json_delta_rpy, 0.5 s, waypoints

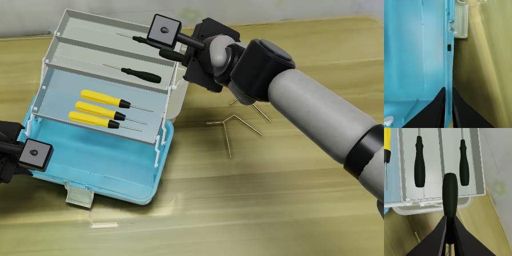R 607 -3 167, 42 39 -82, 89 -36 28, 7. L 451 291 71, -11 -32 -94, -96 29 1, 7. Camera 183 11 879, 38 -2 -92, -4 -100 0

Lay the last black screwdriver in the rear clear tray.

{"right": {"position": {"x": 8.3, "y": 90.8, "z": 3.2}, "rotation": {"roll": -2.0, "pitch": -2.0, "yaw": 3.6}, "grip": 0.00}, "left": {"position": {"x": -0.3, "y": 0.2, "z": 0.0}, "rotation": {"roll": 0.0, "pitch": 0.1, "yaw": 0.0}, "grip": 0.00}}
